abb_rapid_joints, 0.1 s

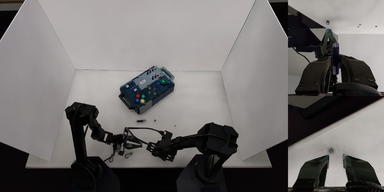R joints 66 6 55 -2 27 96, 94 -68 44, 1 3 -100, 47 88 3, 25. L joints -13 28 63 -94 75 -1, 142 42 107, -18 -95 -26, 98 -18 -2, 12. Camera -127 5 1078, 51 0 -86, -3 -100 -2
T_ROB_R: MoveAbsJ [66.2,6.3,54.7,-2.4,27.2,96.4], vmax, fine, tool0;
T_ROB_R: g_MoveTo 24.8;
T_ROB_L: MoveAbsJ [-13.2,28.1,63.3,-94.5,74.6,-0.8], vmax, fine, tool0;
T_ROB_L: g_MoveTo 11.6;

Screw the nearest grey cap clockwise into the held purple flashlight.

T_ROB_R: MoveAbsJ [66.4,7.1,55.7,-2.6,27.0,96.7], vmax, fine, tool0;
T_ROB_R: g_MoveTo 25.6;
T_ROB_L: g_MoveTo 0.0;
